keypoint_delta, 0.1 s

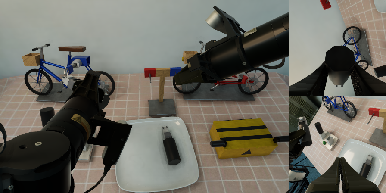R 70 247 292, -70 66 29, 68 48 55, 0. L -119 280 275, -4 41 91, -41 83 -39, 36. Camera 541, -2 72 70, 100 2 0

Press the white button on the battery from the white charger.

R475489502488487489483484496 L497499487524453524502515491
